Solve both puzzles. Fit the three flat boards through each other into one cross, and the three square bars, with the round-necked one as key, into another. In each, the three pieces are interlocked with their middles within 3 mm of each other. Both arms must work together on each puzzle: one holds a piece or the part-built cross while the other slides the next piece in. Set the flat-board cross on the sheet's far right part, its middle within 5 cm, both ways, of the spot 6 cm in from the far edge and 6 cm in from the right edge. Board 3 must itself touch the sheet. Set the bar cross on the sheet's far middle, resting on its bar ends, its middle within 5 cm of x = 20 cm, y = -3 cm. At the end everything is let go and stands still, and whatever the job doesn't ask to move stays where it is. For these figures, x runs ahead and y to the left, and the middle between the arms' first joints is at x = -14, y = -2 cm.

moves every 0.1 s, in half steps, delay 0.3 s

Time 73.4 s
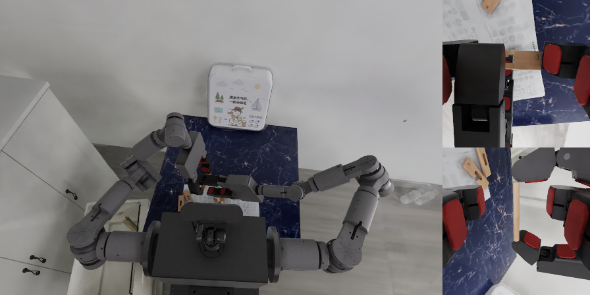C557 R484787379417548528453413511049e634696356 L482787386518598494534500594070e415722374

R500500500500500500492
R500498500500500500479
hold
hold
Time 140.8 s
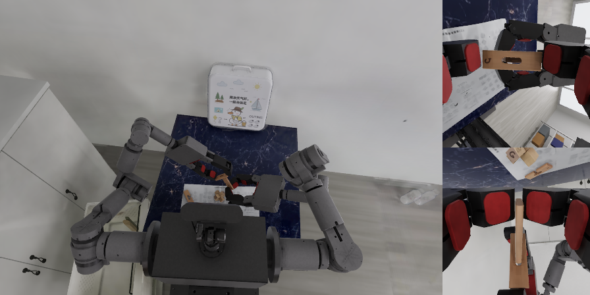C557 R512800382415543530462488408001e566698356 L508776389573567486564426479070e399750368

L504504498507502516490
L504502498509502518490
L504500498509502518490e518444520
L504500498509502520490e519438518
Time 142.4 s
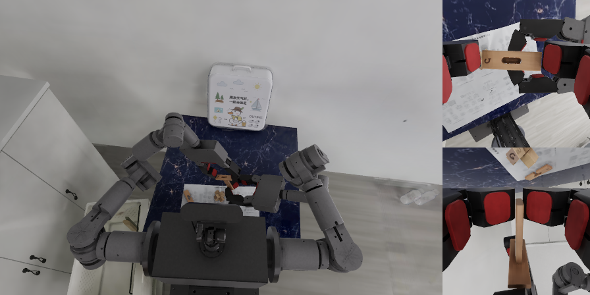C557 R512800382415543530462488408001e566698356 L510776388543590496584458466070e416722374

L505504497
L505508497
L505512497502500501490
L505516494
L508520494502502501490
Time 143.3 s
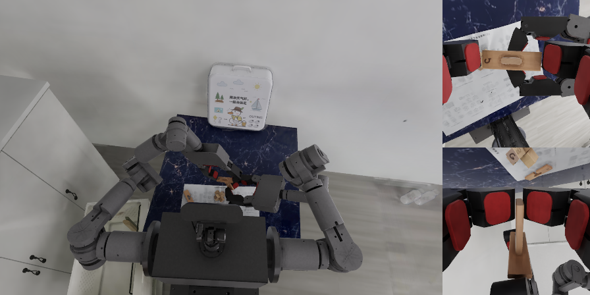C557 R512800382415543530462488408001e566698356 L512782386542591497585459465070e416725373

L507516495
L507514495
L507514495
L505514494
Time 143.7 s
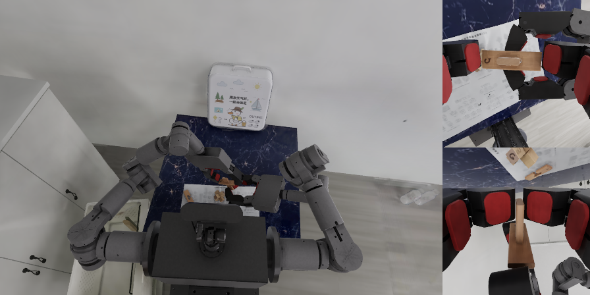C557 R512800382415543530462488408001e566698356 L514785385542591497584459465070e416726373

L504514495
L505514497
L504512495
L503510497
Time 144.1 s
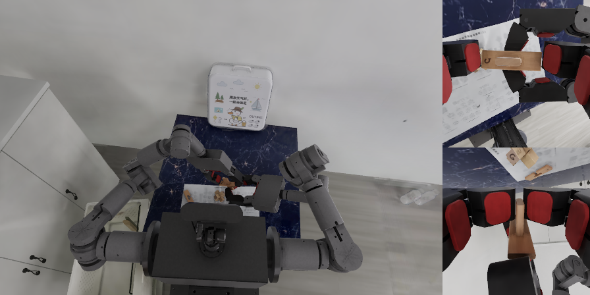C557 R512800382415543530462488408001e566698356 L515788384542591497584459465070e416728373

L503506497
hold
hold
hold
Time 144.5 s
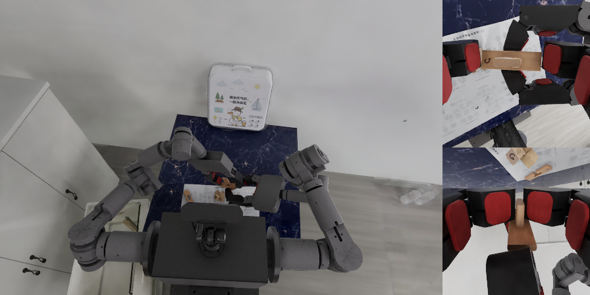C557 R512801382415543530462488408001e566698356 L516790384542591497584459465070e416729372

L496494502500500500540
L493488502500500500540
L490488502500500500540
Re523484506 L490490502500500500507
Re528482507 L496494502500500500520
hold
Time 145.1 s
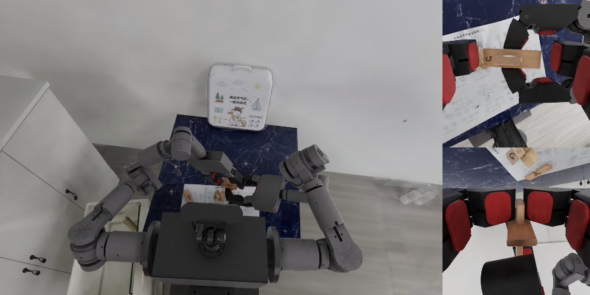C557 R512800382415542530462488408001e567698356 L514788384542591497585460465102e416729373

hold
hold
L493492505
L487484510
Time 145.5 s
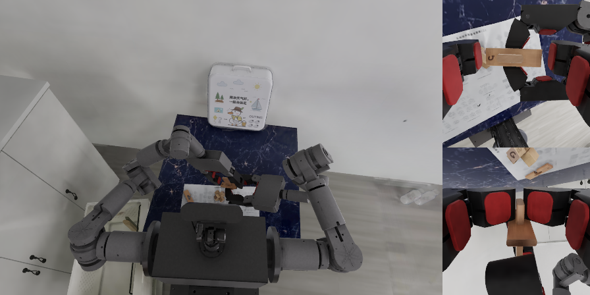C557 R512800382415542530462488409001e569696357 L514788384542591497584460465106e415728373

Re517488504 L476466516
Re519488505 L469450521
L463456513504500501500
L459468502509502502500
L442512476516506508500
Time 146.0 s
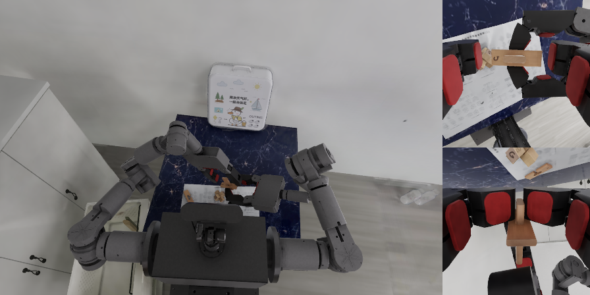C557 R512800382415542530461488409001e571695357 L510781387542591497584459465106e413725374

L427550453524508515500
L418570445523514519500
Re515492504 L419570451521518522500e505552491
Re516492503 L415572461515522528500e522544489
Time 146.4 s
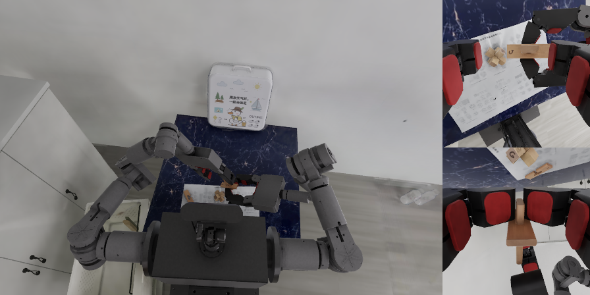C557 R512800382415542530462488409001e572695357 L498782382537593506585469458106e410726374

L413572470509528533500
R493496505505498507500 L420566483498534537500
R488492508510494510500 L429560495489538538500
R481492510513492516500 L437552507482538537500e532502493
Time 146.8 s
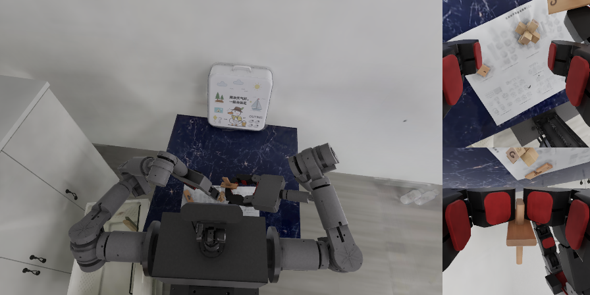C557 R512800382415542530462488409001e574696358 L480797374520597513581491442106e410733373

R473488511516490521500 L443546515478538536500e545500490
R471490510518488522500 L452540523475538534500
R470490509518488522500 L457536530473538530500
R471490510518488522500 L471538525478528523500
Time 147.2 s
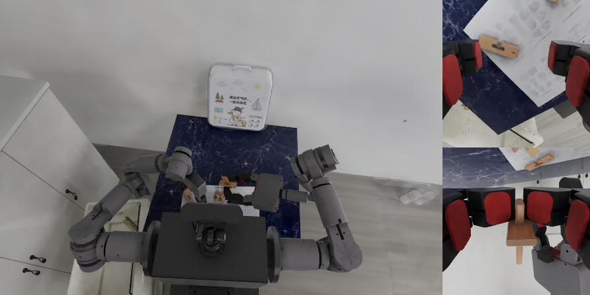C557 R508798385409530529468492406001e577705361 L466809375493600498562503421106e416732372

R473490511518488522500 L480544515483520517500e562506476
R481492510513492516500 L492540506494510508500e538530479
R487496510510496510500e498544493 L497534500
R494500508506498505500e492528494 L500516500
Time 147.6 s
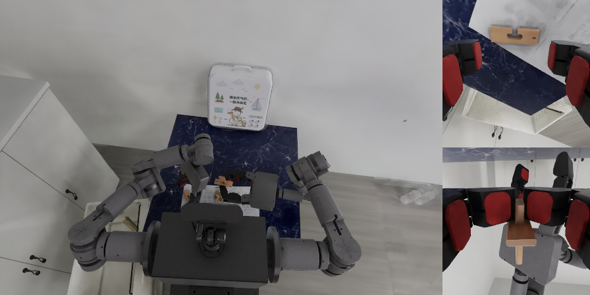C557 R501795386403509521479502402001e578722362 L459819380474595486543498410106e426729370

R499502504 L500504500
R503502505
R503502505
R503502505
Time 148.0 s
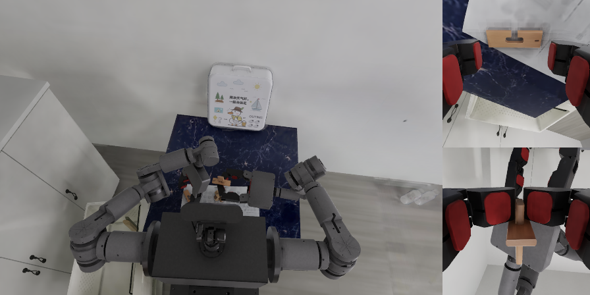C557 R499794387402505520480504402001e578728361 L459822380474595486542498409106e429732368

R503502505
R503502503
hold
hold
hold
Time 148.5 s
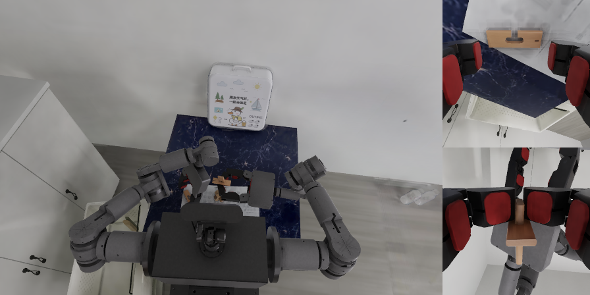C557 R499794387402505520480505402001e579728361 L459822380473595486542498409106e429732368

hold
L500506500
L500510500
L499516502499500502500
L499520502
L499518502
L500514500
L500506500
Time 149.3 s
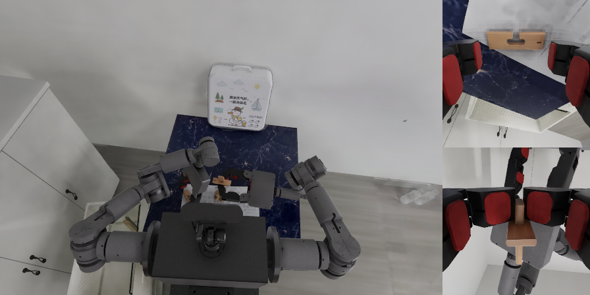C557 R499794387402505520480505402001e579728361 L458824381473595486543499410106e429733368

Le506492499
Le506492499
hold
hold
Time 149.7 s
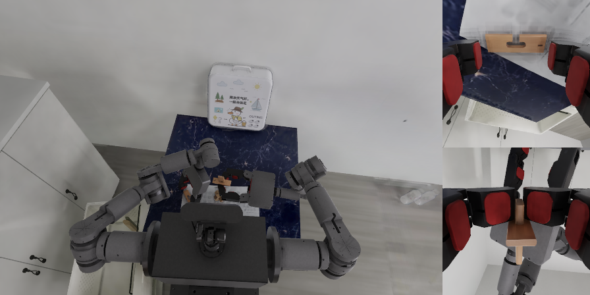C557 R499794387402505520480505402001e579728361 L459826380473595486542498409106e429734367

hold
L500504500
L500506500
hold
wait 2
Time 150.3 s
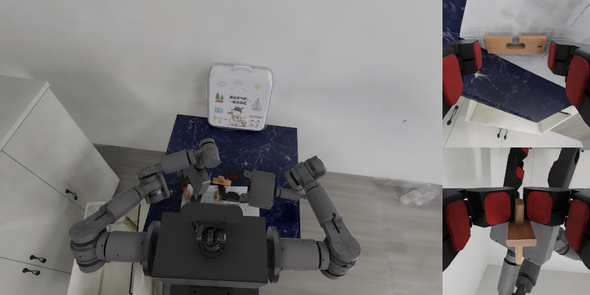C557 R499794387402505520480505402001e579728361 L459826380473595486542498409106e429733367

hold
L500500500499500502460
L500500500499500502460
L500500500500500500460
L502500501500500500460
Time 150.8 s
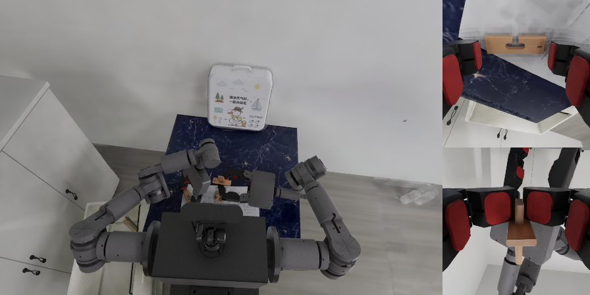C557 R499794387402505520480505402001e579728361 L458827380472595485542498409089e429733367

L500500500500500500460
L500500500500500500460
L500500500500500500460
hold
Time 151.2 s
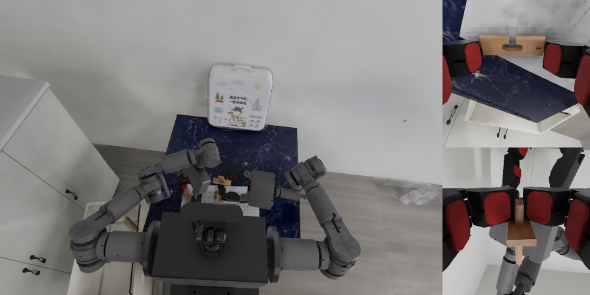C557 R499794387402505520480505402001e579728361 L458827381472595485542498409070e429733367

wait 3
L500502500500500500540
L500502500500500500540
L500502500500500500540
L500500500500500500507
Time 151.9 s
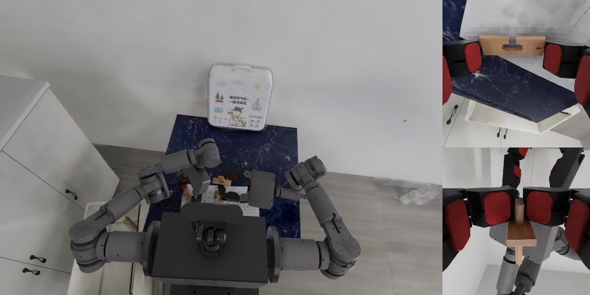C557 R499794387402505520480505402001e579728361 L459827381472595485542498409070e429733367

L500500500500500500522
L500502500500500500507
hold
hold
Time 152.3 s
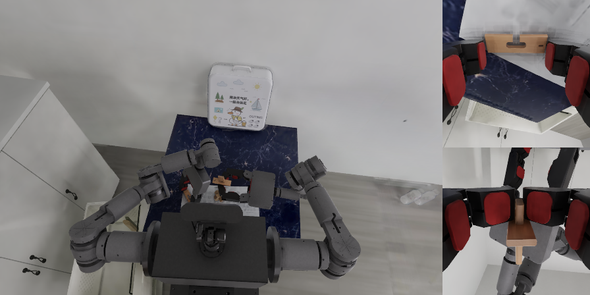C557 R499794387402505520480505402001e579728361 L459827381472595486542498409106e429733367

L500500500500500500460
L500500500500500500460
L500500500500500500460
L501500498500500500460
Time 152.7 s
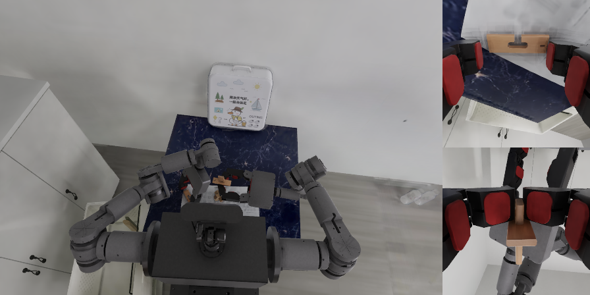C557 R499794387402505520480505402001e579728361 L459827380472595485542498409088e429733367

L500500500500500500460
L500500500500500500460
L500500500500500500460
hold
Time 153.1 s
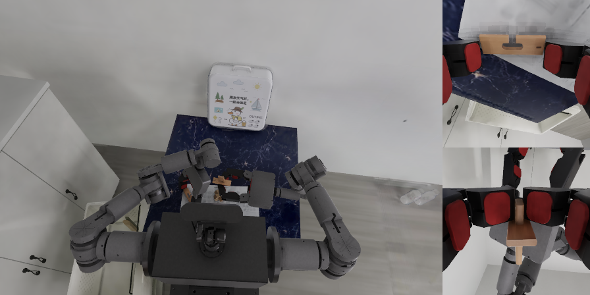C557 R499794387402505520480505402001e578728361 L459827381472595485542498409070e429733367

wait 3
R497498497497500500500 L501494498
R495498493 L503488500
R498500496494502498500 L503476500
R500502497491504498500 L503466500
R501500498493504499500e481498495 L500462503498502493490
Re479502493 L499460507497502487490
L503466505496502476490e442522517
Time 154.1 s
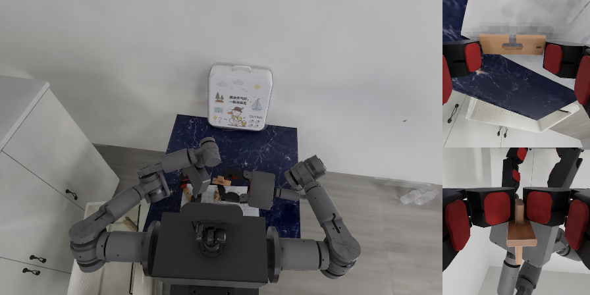C557 R499794387403506521479501402001e577727361 L459823381472595485542498409070e428731368

L511470506494504466490e425536516
L512478507493506461490
L517480511496506455490
L518482510497504453490
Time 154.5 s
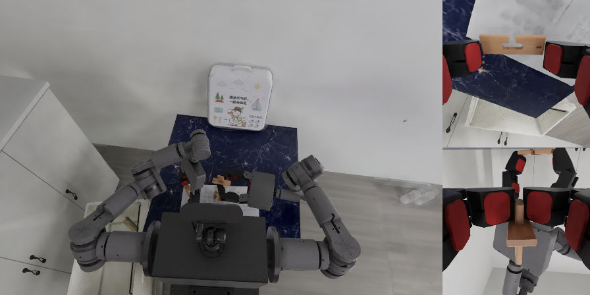C557 R499794387403507522478500402001e575727360 L461815381488598483538489408070e418733371

Re488502495 L516482508499504455490
Re487502494 L519480508501504454490
L519480508503502453490
L521482507504502454490
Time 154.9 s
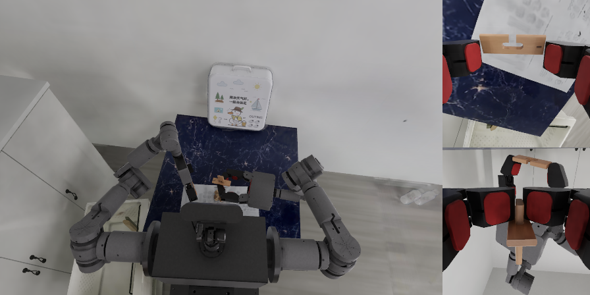C557 R499794387403507522478500402001e575727360 L466810384524595481527475407070e396745370

L522482505506500455490
L525480505510498456490e426568436
L525480505511498455490e433570424
L524482502514498455490
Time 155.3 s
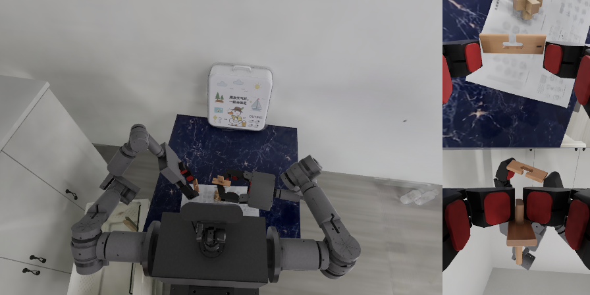C557 R499794387403507522478500402001e574727360 L470806385551585484517472406070e381756362

L526484500514496457490
L533480498517496457490
Re488502495 L535476498520496457490
Re488502495 L534478497522496458490
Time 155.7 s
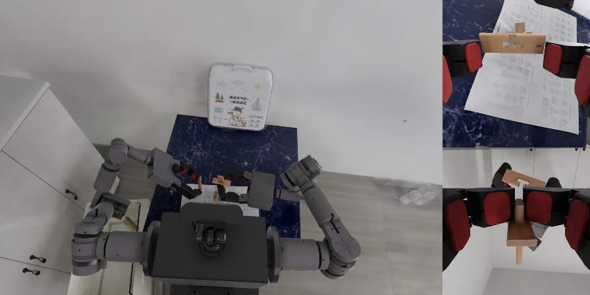C557 R499794387403507522478500402001e574727360 L476802386575565493510477403070e371771345

L533480498524494458490
L530484499522494464490
L525488498517494470490
L518490500512496479490
